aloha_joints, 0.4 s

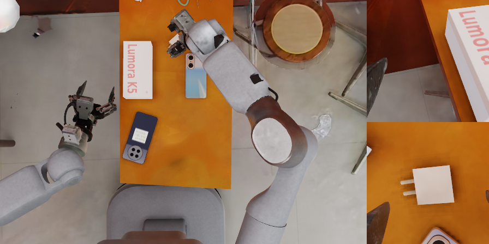R joints 43 72 -106 60 109 -40 -15, 681 -83 67, 25 23 -94, 68 -73 0, 83. L joints 12 -24 46 -127 -81 11 -48, 522 171 137, 85 -19 -49, -22 -98 0, 88. Camera 338 -90 1254, 6 0 -100, -1 -100 0
[0.205, -0.417, 0.803, -2.225, -1.421, 0.188, -0.841, 1.00, 0.755, 1.254, -1.851, 1.053, 1.896, -0.702, -0.268, 0.94]

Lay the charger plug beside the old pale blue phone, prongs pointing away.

[0.205, -0.417, 0.803, -2.225, -1.421, 0.188, -0.841, 0.99, 0.731, 1.301, -1.951, 1.035, 1.963, -0.617, -0.270, 0.75]
